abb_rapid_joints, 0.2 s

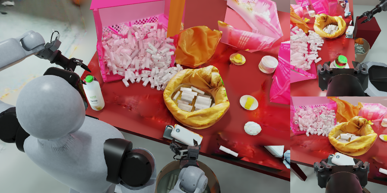R joints -116 73 71 136 24 -33 -37, 302 -326 145, 79 21 -57, 25 -97 -2, 90. L joints 126 12 -85 -101 -54 11 58, 430 207 243, 10 -71 -70, -99 -14 0, 79. Camera -252 -310 1275, 53 17 -83, 31 -95 1
T_ROB_R: MoveAbsJ [-116.1,72.8,70.6,135.8,24.4,-32.9,-36.9], vmax, fine, tool0;
T_ROB_R: g_MoveTo 89.8;
T_ROB_L: MoveAbsJ [126.5,11.9,-85.5,-101.1,-54.0,11.1,58.2], vmax, fine, tool0;
T_ROB_L: g_MoveTo 78.8;

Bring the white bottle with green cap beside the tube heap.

T_ROB_L: MoveAbsJ [126.8,12.1,-85.4,-101.5,-54.0,11.1,57.5], vmax, fine, tool0;
T_ROB_L: g_MoveTo 74.1;
